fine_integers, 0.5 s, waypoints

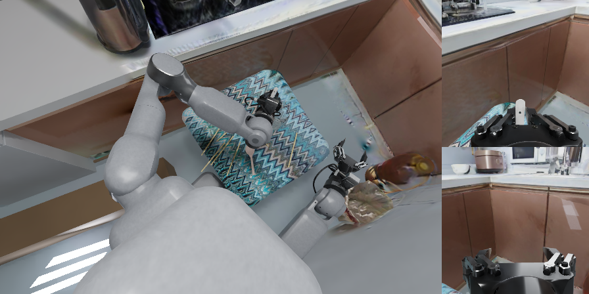R 657 -198 274, 95 14 -27, 15 -99 0, 88. L 603 188 287, 82 31 -49, 34 -94 -2, 16. Camera 100 9 1148, 19 19 -96, 71 -71 0
65687,-19828,27432,-24272,-1834,-18412,8780,60336,18816,28716,-25232,-4325,-14694,1556

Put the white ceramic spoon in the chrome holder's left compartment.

65687,-19828,27432,-24272,-1834,-18412,8780,60947,18557,20243,-25128,-4779,-14774,0
